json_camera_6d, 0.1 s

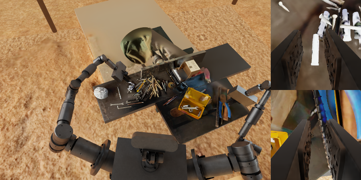R 672 88 1238, -22 40 89, 83 55 -4, 12. L -60 -87 1472, 60 52 61, -23 84 -49, 20. Camera 1240, 0 -53 -85
{"right": {"position": [0.672, 0.088, 1.238], "rotation": [0.506, -0.733, 0.454, 0.833, 0.552, -0.036], "gripper": 0.012}, "left": {"position": [-0.060, -0.087, 1.472], "rotation": [0.767, -0.151, -0.624, -0.231, 0.842, -0.487], "gripper": 0.020}}

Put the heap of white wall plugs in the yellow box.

{"right": {"position": [0.674, 0.087, 1.237], "rotation": [0.507, -0.735, 0.449, 0.833, 0.551, -0.039], "gripper": 0.012}, "left": {"position": [-0.059, -0.085, 1.474], "rotation": [0.767, -0.149, -0.624, -0.232, 0.842, -0.487], "gripper": 0.021}}
